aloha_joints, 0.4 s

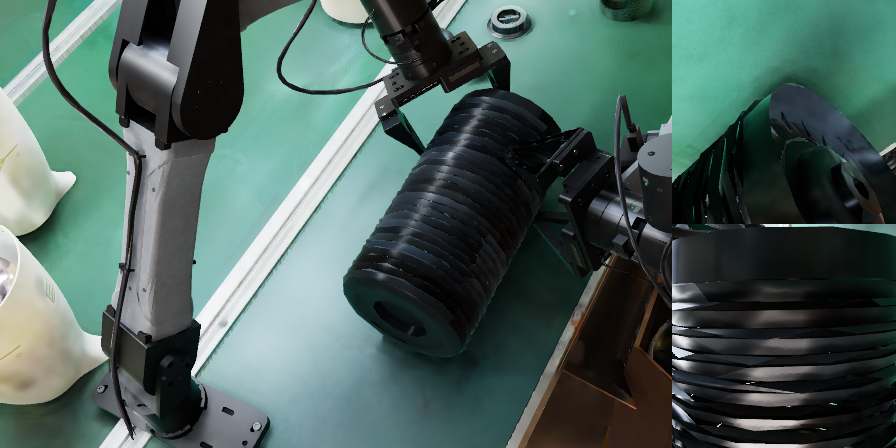R joints 54 136 86 33 -17 81, 337 144 86, 30 91 -27, -1 -28 -96, 98. L joints -12 125 105 -71 26 -53, 395 244 78, -10 -43 -90, 68 -69 25, 98. Camera -114 -41 706, 43 45 -78, 48 -85 -22
[-0.202, 2.183, 1.836, -1.243, 0.458, -0.927, 1.00, 0.936, 2.367, 1.499, 0.584, -0.303, 1.410, 1.00]

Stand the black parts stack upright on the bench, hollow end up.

[-0.242, 2.087, 1.810, -1.210, 0.579, -0.967, 1.00, 0.968, 2.339, 1.505, 0.666, -0.306, 1.340, 1.00]
